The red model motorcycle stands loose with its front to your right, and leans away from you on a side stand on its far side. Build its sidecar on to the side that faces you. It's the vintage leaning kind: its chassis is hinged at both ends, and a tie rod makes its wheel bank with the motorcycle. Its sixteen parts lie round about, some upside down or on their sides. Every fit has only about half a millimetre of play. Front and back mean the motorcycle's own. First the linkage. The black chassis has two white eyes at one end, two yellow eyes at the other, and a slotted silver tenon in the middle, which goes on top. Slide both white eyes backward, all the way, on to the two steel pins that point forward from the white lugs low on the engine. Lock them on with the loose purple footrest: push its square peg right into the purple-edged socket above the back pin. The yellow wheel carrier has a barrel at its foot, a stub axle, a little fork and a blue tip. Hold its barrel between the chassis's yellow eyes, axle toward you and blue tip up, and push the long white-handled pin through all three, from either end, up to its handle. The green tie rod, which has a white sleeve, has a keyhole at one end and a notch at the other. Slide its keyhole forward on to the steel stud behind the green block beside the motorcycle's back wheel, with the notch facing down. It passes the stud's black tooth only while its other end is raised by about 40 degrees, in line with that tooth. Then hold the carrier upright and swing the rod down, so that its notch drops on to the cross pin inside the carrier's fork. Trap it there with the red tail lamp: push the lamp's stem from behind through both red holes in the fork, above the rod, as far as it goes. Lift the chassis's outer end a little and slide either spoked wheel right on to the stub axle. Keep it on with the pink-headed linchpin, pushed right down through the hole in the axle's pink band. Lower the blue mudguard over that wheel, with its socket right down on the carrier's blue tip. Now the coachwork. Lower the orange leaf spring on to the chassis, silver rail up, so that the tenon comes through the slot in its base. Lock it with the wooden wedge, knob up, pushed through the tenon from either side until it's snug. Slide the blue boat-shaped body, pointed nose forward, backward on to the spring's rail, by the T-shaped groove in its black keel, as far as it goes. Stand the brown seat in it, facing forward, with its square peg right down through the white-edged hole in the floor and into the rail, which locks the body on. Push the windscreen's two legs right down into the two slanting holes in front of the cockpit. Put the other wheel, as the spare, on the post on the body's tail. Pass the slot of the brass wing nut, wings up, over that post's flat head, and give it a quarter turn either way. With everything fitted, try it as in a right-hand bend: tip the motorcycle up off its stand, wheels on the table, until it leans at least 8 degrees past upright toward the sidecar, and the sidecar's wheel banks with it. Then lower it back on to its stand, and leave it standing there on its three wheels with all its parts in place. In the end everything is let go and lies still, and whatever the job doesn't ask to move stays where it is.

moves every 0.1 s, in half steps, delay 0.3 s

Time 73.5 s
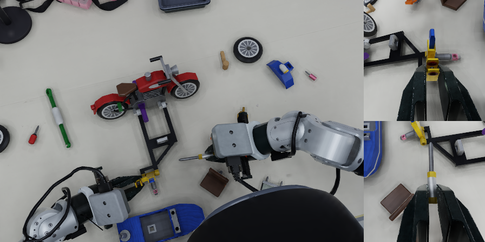C570 R513661289429570493481491598008e587626274 L486668279575546548530541414011e450629216

R485528502505488497492
R487524502504490499492
R489520503502494499492
R491518502
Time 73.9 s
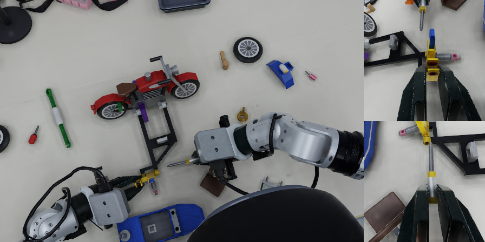C570 R509668289431571488473490596008e581629276 L486668279575546548530541414011e450629216

R491514502502496499492
R491514502
R491514502
R495508503
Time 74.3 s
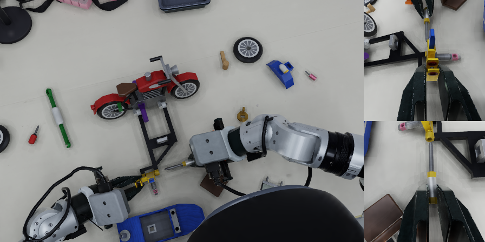C570 R507672289431571486470490595008e579631276 L486668279575546548530541414011e450629216

R498504501
hold
hold
hold
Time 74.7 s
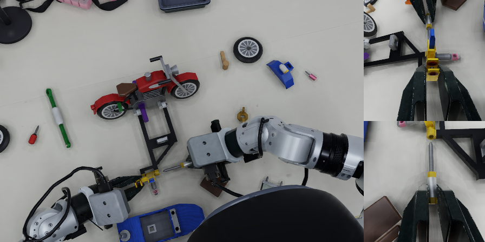C570 R506674289432572486469490595008e578632276 L486668279575546548530541414011e450629216

hold
hold
hold
hold
hold
